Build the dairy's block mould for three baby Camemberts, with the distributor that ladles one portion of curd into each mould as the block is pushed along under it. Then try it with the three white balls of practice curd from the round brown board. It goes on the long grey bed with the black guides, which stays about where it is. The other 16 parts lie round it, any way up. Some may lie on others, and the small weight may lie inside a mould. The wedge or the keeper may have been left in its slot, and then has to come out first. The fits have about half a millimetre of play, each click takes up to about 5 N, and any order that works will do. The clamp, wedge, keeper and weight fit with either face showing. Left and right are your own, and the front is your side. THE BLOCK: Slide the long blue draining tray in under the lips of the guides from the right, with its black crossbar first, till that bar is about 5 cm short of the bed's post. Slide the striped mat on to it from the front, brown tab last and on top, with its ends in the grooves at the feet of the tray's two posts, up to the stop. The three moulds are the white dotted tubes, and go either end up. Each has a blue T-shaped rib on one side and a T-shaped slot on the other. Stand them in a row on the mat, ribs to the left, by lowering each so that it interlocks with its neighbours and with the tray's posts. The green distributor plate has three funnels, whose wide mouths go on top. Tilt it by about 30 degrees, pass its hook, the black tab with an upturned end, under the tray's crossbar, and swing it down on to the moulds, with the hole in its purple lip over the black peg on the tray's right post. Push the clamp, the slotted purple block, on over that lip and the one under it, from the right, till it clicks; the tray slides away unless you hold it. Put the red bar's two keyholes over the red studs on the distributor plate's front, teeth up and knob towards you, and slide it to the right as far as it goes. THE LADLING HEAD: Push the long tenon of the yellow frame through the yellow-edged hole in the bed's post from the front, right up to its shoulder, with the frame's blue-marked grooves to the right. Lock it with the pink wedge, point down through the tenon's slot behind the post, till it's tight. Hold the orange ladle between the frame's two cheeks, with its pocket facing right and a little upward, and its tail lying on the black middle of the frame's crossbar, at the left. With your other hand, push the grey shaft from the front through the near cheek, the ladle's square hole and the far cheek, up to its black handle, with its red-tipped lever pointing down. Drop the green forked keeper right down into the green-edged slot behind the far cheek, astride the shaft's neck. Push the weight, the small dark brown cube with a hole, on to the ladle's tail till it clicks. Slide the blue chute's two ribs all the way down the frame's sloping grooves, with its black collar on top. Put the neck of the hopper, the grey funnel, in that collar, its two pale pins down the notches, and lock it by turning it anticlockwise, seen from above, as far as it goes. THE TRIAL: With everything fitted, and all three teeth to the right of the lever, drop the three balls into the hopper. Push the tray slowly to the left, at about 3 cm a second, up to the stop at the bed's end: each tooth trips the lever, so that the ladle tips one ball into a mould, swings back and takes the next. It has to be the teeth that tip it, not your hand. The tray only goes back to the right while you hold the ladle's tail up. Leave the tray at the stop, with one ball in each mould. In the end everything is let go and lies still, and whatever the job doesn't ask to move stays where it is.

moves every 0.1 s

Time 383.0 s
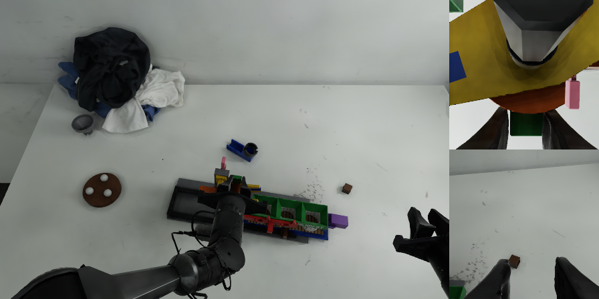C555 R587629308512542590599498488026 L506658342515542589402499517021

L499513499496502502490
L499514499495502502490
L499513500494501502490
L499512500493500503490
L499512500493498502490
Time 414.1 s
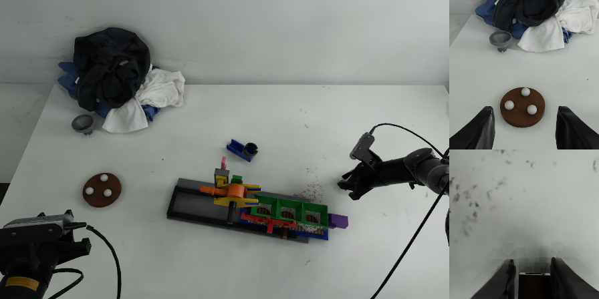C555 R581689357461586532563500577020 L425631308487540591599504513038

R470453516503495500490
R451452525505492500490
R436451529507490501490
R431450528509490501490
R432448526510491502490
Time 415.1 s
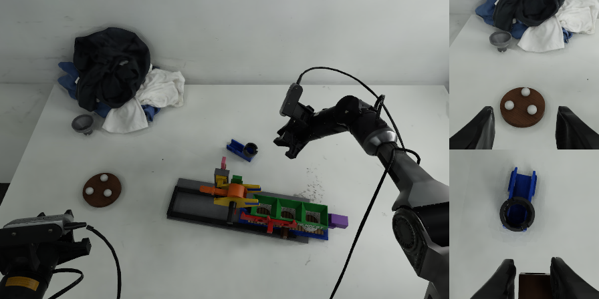C555 R534661373452580535542486590020 L425631308487540591599504513038

R432441505511493506490
R432443501511493506490
R430448493509493507490
R429452488507493507490
R429463478503493506490
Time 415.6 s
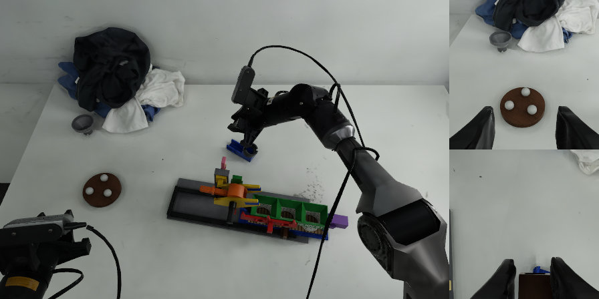C555 R502646373442572537531477592020 L425631308487540591599504513038

R430472470501493505490
R439491460495493502490
R447505454492494500490
R460520450488495497490
R470529450486496494490
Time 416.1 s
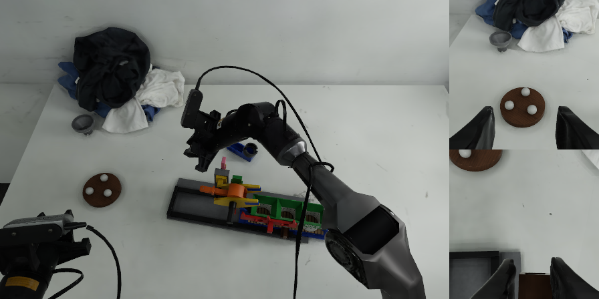C555 R477652356440577523520487597020 L425631308487540591599504513038

R481529456487497493490
R489526463489498494490
R498513475493499496490
R503502484496500499490
R508491494
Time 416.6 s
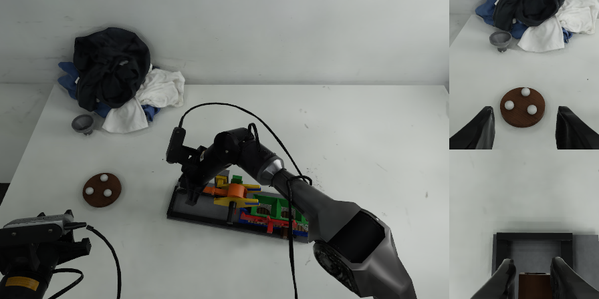C555 R474668341449586507515501599020 L425631308487540591599504513038

R511484499501502502490
R507477504503503504490
R503474507504503505490
R501474508504502505490
R501475508504502505490
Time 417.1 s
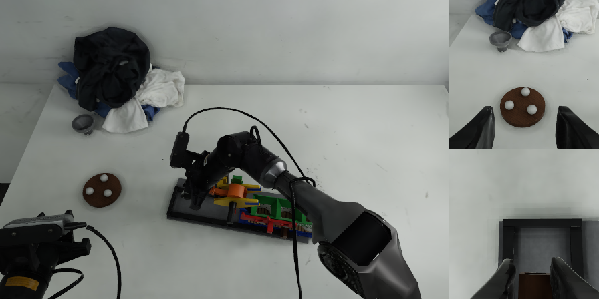C555 R476669340450586506515502599020 L425631308487540591599504513038

R501475507504502505490
R501475507504502505490
R500479506503502504490
R500487504502501502490
R499494502
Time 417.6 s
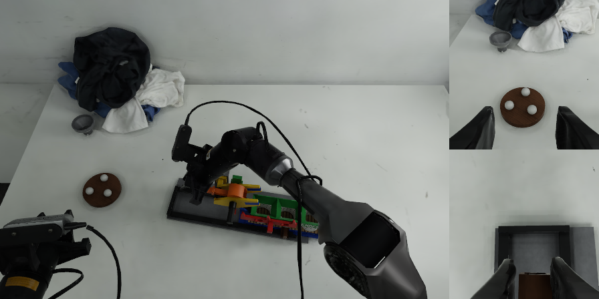C555 R476664341447584509517499599020 L425631308487540591599504513038

R499497501
R499498501
hold
hold
hold
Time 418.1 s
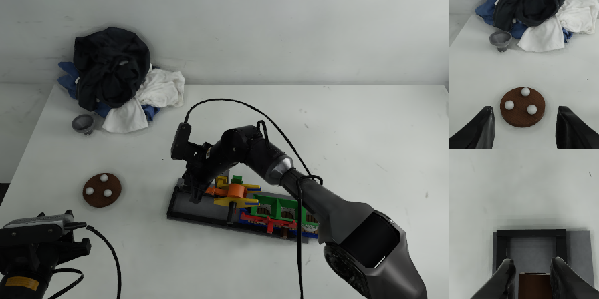C555 R476663342446584510517499599020 L425631308487540591599504513038

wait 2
R502502500
R503503500500501500490
R504503501
R505504501
R504503501
R502502501
hold
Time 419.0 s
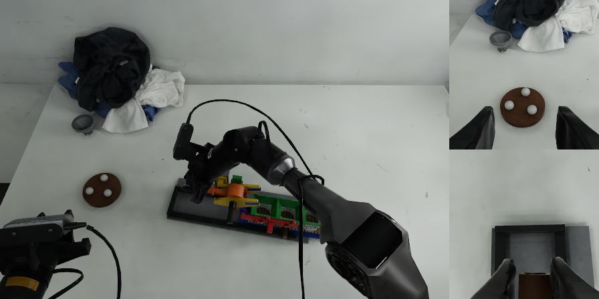C555 R477663342447584511518499598020 L425631308487540591599504513038

hold
hold
R500501499
R498500498
R498500498
R498500498
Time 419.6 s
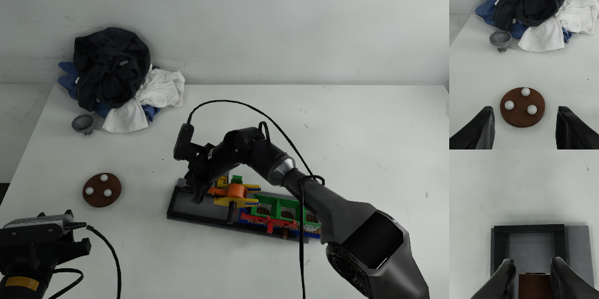C555 R477664342447584511518499598020 L425631308487540591599504513038

R498501498
R498501497500501500490
R500501498
R502501498
R502501498
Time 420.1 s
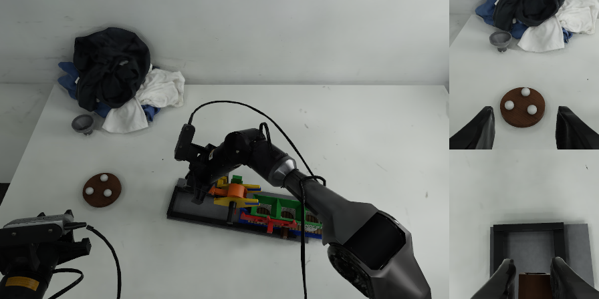C555 R478664342447584512519499598020 L425631308487540591599504513038

R502501498
R503500499
R503500499
R504500499
R503500500
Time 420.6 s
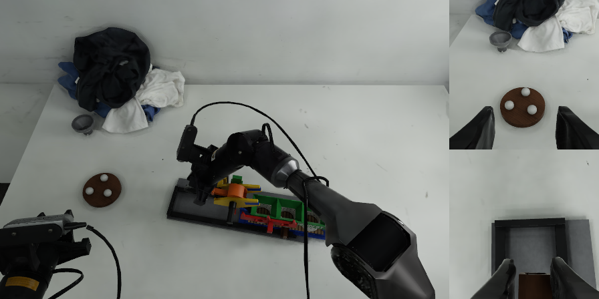C555 R479664341447584512519499598020 L425631308487540591599504513038

R503501499
R503501499
R504501499
R505500499
R505500499
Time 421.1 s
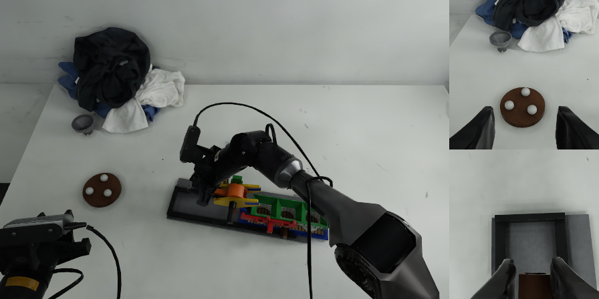C555 R480664341447584511519499598020 L425631308487540591599504513038

R505500499
R505501499
R505501499
R505500499
R506500499
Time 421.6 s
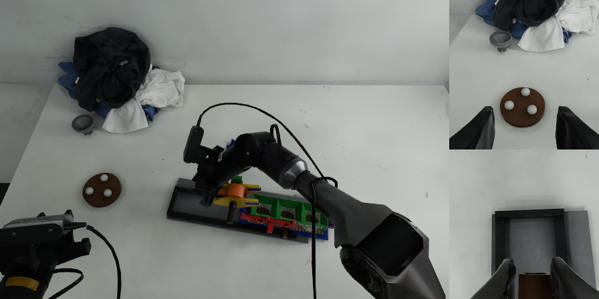C555 R482664340446583512519498598020 L425631308487540591599504513038

R507502499
R509503499
R509505499
R509505499
R506503498
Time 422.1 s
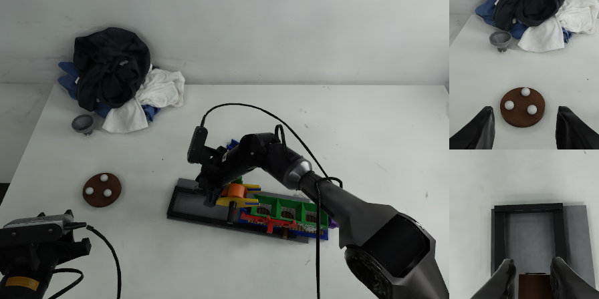C555 R484664340446583512519498598020 L425631308487540591599504513038

R506502498
R506502499
R507503499
R507504499
R507504499
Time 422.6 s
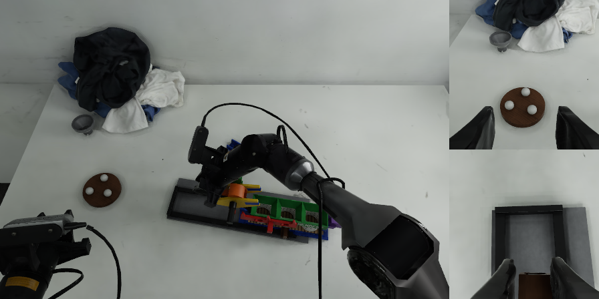C555 R484663340445583513519498598020 L425631308487540591599504513038

R507505499
R507505499
R507505499
R507505499
R500500500500500500490
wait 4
R499500501
hold
hold
R500500500500500500514
R499500500500500500509
R499500500500500500506
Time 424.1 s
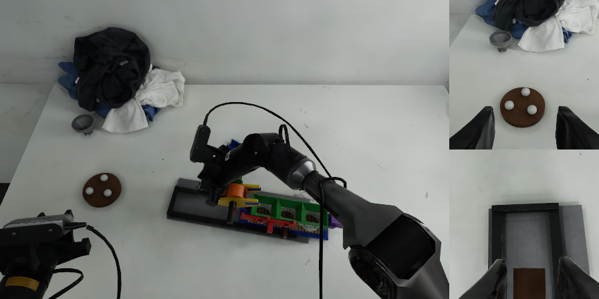C555 R485663341445582513520497598029 L425631308487540591599504513038

R497500498
R496499497
R496499498
R496499498
R497499499
R498499500
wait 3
R499501499500500500480
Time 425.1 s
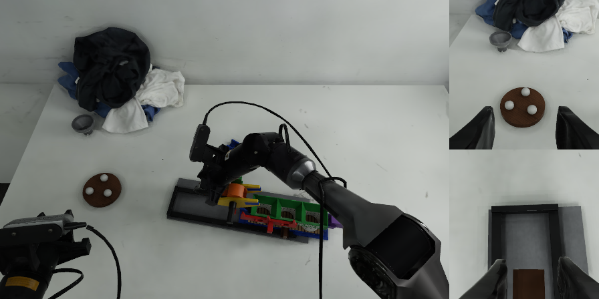C555 R485663341445582513520497598025 L425631308487540591599504513038

R500501499500500500480
R500501500500500500489
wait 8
R501501500
R501502499499500499500
R502501500
R503501500500500500500
R504500499
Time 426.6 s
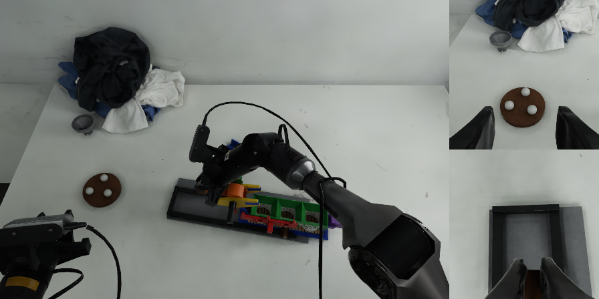C555 R485663341445582513519497598008 L425631308487540591599504513038

R504501498
R505500498
R505500499
R506500499
R507500500
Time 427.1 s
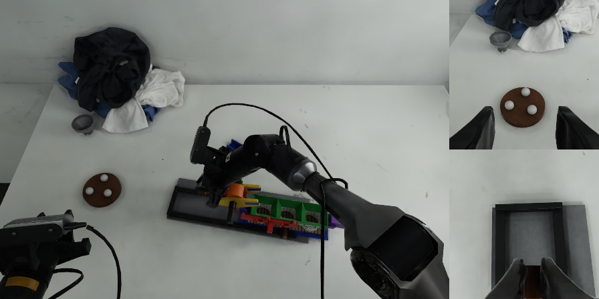C555 R485663340445582513519498598008 L425631308487540591599504513038

R506500500
R505500501
R505500502
R505500502
R504500502
